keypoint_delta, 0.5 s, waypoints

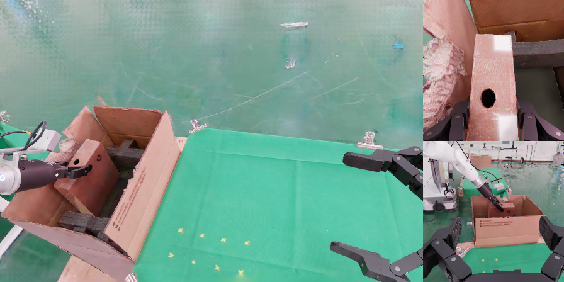R 96 260 128, -92 9 39, 39 -6 92, 96. L -486 606 450, 9 77 64, 96 10 -25, 50. Camera 739, -10 76 64, 99 13 0

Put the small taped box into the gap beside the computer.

L499500500514502497484499504
